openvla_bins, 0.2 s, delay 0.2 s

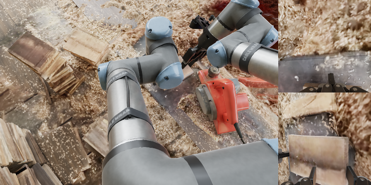R 193 -113 876, -48 58 65, 69 -20 69, 53. L 66 -40 862, 4 44 90, -54 -75 39, 0. Camera 811, 0 -37 -93

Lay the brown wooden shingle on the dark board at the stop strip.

131 127 130 128 128 128 152 125 129 127 128 128 128 0
